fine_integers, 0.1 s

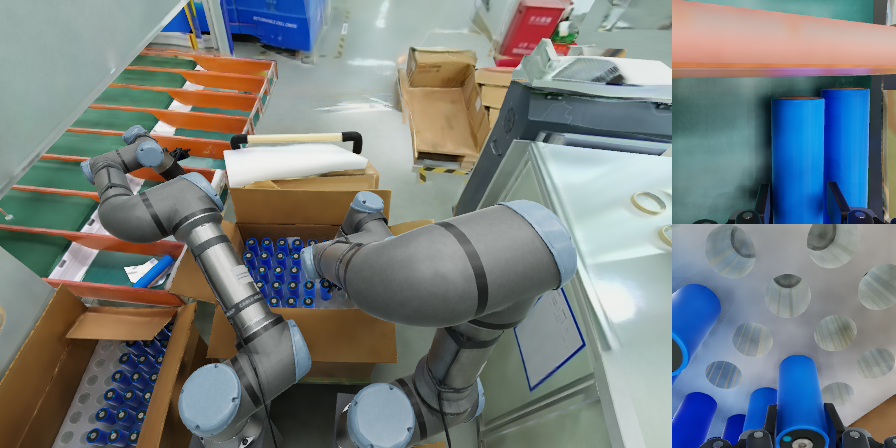R 364 -22 153, -26 29 -92, -72 -69 -1, 35. L 735 526 56, -1 -44 -90, -2 -90 44, 42. Camera -124 -67 1063, 62 4 -79, 10 -99 3
36368,-2211,15271,-26956,11441,5360,3495,73520,52612,5583,26820,-359,-119,4190

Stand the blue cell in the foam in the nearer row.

36372,-2211,14258,-26957,11440,5368,0,73520,52612,5583,26825,-343,-137,4178
